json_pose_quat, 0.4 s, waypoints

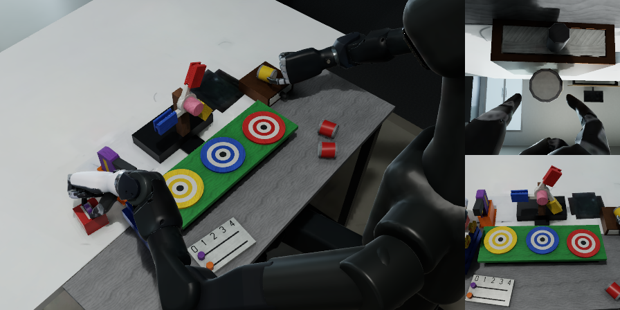R 583 -269 76, 90 4 -44, -6 100 -2, 52, tips 13 89 171, 12 156 187, -2 93 119, -22 96 123, -41 100 123. L 602 361 58, 5 34 -94, 99 -11 1, 29, tips 31 105 165, 32 157 173, 30 105 106, 50 108 102, 68 113 99. Camera -67 579 1036, 43 -45 -78, -72 -70 0
{"right": {"position": [0.583, -0.269, 0.076], "rotation": [0.529, -0.030, 0.848, 0.005], "gripper": 0.052, "thumb": [0.013, 0.089, 0.171], "index": [0.012, 0.156, 0.187], "middle": [-0.002, 0.093, 0.119], "ring": [-0.022, 0.096, 0.123], "little": [-0.041, 0.100, 0.123]}, "left": {"position": [0.602, 0.361, 0.058], "rotation": [0.112, -0.734, -0.656, -0.135], "gripper": 0.029, "thumb": [0.031, 0.105, 0.165], "index": [0.032, 0.157, 0.173], "middle": [0.030, 0.105, 0.106], "ring": [0.050, 0.108, 0.102], "little": [0.068, 0.113, 0.099]}}

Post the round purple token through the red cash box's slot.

{"right": {"position": [0.591, -0.270, 0.067], "rotation": [0.525, -0.028, 0.850, 0.003], "gripper": 0.058}, "left": {"position": [0.602, 0.361, 0.057], "rotation": [0.115, -0.734, -0.656, -0.135], "gripper": 0.046, "thumb": [0.031, 0.102, 0.166], "index": [0.032, 0.162, 0.174]}}
